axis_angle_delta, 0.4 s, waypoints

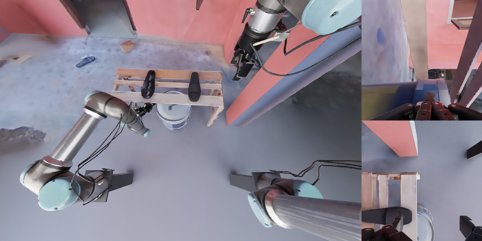R 482 -217 810, 0 1 -100, -100 6 0, 88. L 628 253 294, 67 -74 -9, 6 -8 100, 0. Camera 104 4 1178, 38 1 -92, 1 -100 -1

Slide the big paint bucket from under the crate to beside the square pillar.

right position: 0.0 0.0 0.0; gripper: 8.7
left position: 1.2 -0.5 -0.2; rotation: -0.51 -0.29 0.81 1.3; gripper: 0.0
